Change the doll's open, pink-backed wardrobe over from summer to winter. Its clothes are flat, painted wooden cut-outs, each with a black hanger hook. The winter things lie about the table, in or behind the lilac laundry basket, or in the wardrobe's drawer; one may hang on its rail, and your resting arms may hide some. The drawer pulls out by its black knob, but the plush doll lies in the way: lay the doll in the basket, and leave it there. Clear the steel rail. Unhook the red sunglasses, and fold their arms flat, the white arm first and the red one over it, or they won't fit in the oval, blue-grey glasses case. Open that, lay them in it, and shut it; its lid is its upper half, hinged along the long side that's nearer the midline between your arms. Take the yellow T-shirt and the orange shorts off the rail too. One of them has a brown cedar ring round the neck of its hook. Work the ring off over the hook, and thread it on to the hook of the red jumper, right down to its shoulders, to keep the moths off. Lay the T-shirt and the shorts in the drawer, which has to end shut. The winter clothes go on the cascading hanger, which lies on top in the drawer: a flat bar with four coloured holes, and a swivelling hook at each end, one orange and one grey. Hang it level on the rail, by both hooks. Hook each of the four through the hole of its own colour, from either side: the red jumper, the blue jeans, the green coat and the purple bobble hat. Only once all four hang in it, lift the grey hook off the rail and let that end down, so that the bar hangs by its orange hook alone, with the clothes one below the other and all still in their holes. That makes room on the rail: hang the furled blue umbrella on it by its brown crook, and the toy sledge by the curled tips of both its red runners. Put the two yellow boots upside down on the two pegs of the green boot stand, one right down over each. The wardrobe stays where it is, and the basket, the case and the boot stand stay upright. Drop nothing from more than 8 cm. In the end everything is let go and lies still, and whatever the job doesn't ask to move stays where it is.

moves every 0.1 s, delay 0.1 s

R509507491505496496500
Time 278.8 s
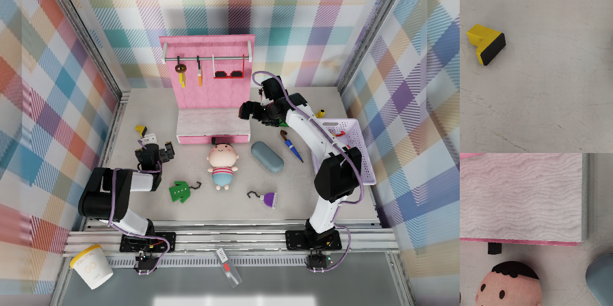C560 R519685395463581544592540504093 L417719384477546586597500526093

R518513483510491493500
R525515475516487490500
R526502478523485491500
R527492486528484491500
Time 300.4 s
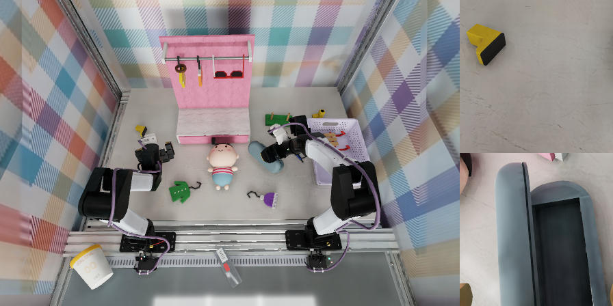C560 R536714374450580531576525560080 L417719384477546586597500526093

R486506494497496506500
R487508494497496506500
R487507493497496506500
R490506492497496506500
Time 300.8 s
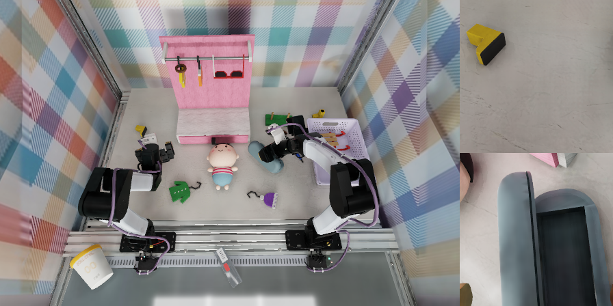C560 R534715375449580532576525560080 L417719384477546586597500526093

R492506490496496505500
R493505489495496505500
R493505488495496505500
R493505488495496505500
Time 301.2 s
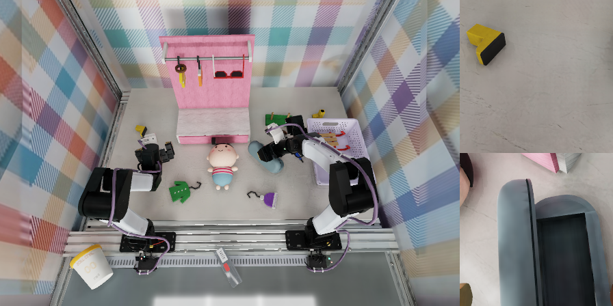C560 R533716376448579532576525560080 L417719384477546586597500526093

R493504488496496505500
R493504488496496505500
R493504488496496505500
R493504487495496505500
R493505487495496505500
R494505488495496504500
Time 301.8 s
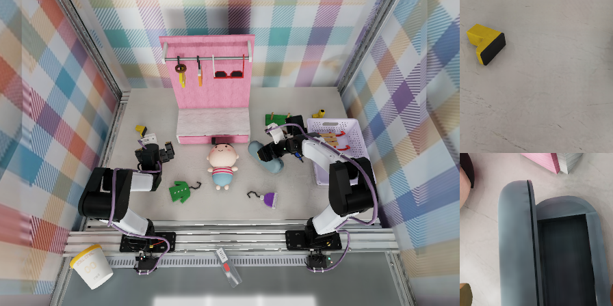C560 R533716376448579532575525561080 L417719384477546586597500526093

R495505488495497504500
R495505488496497504500
R495505488496497504500
R495505488496497503500
R495505488496497503500
R495505488496497503500
R496505488496497503500
R497505488496497503500
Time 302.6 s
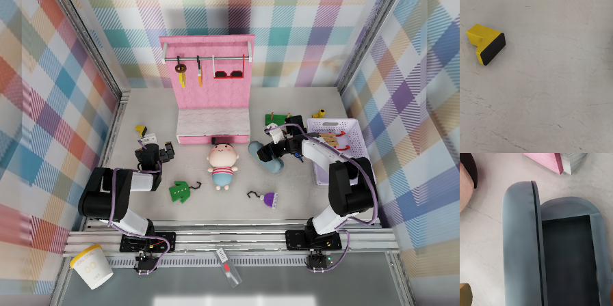C560 R533716376447579532575526561080 L417719384477546586597500526093

R497504490496497503500
R497504490496497503500
R498504491496498503500
R498504491496498502500
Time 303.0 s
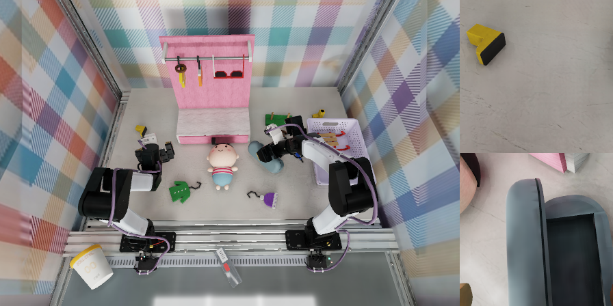C560 R532716375446578531574527561080 L417719384477546586597500526093

R498504491497498502500
R498504491497498502500
R498504491496498502500
R498504491497498502500
R498504491497498502500
R498505491497498502500
R499504491497498502500
R498504491497498502500
R498504492497498502500
R498504492497498502500
R498504492497498502500
R498504492497498502500
R498504492497498502500
R499503492497498502500
R499503494498498501500
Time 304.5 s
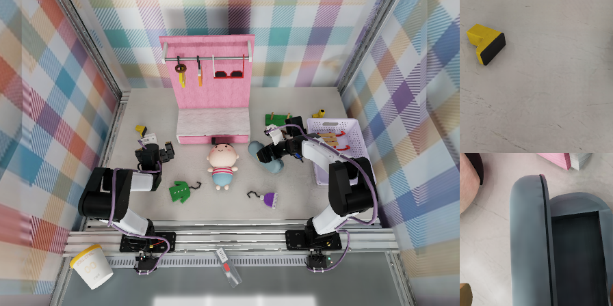C560 R532716374445578530574529561080 L417719384477546586597500526093

R500502496
R501502497
R501502497498499500495
R501502497498500500495
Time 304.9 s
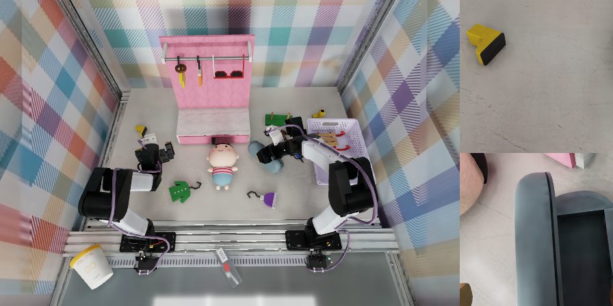C560 R531716374444578529573530562078 L417719384477546586597500526093

R501502497498500500494
R502502497499500500494
R502502497499499500494
R501502497499499500494
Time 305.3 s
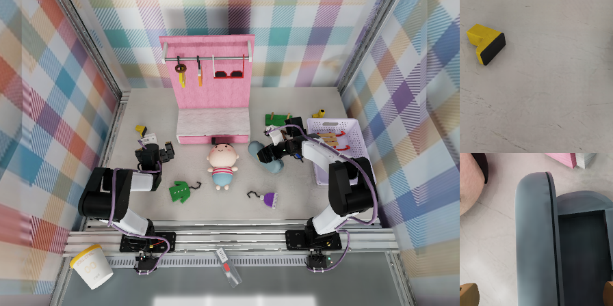C560 R531716374444578529573530562070 L417719384477546586597500526093

R501501498499500500494
R501501498499500499494
R502501498499500499494
R502501498499500499494
